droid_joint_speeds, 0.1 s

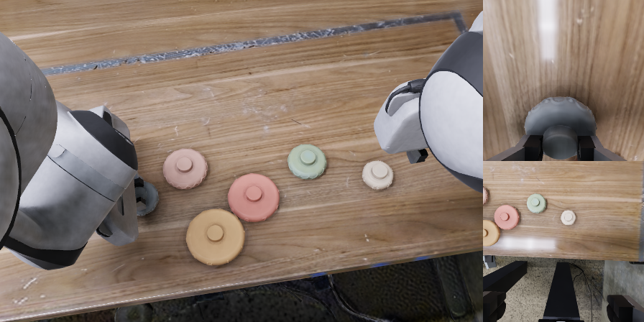R joints 1 -39 1 -159 0 119 46, 322 -244 313, -3 -1 -100, 1 -100 1, 78. L joints -2 28 -10 -136 -55 159 -4, 464 139 34, 0 -37 -93, 100 0 0, 26. Camera 83 34 797, 47 -8 -88, -17 -99 0

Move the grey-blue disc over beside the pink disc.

[0.00, 0.00, 0.00, 0.00, 0.00, 0.00, 0.00, 0.00, 0.01, 0.01, 0.00, 0.00, 0.00, 0.00, 0.01, 0.74]
